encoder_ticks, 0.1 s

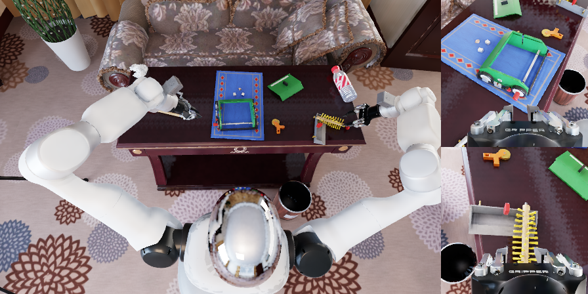R joints -115 -38 48 50 70 22 -73, 581 -483 92, 26 43 -87, 96 -16 21, 44. L joints 89 54 -45 -101 -104 20 36, 517 164 171, 31 -49 -82, -85 -53 0, 23. Camera -84 43 1054, 46 2 -89, 6 -100 1
738,1614,2595,2621,2841,2299,1213,44,3056,2668,1540,895,866,2276,2462,23

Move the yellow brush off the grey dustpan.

716,1622,2592,2571,2841,2324,1206,45,3055,2668,1540,896,865,2275,2462,24
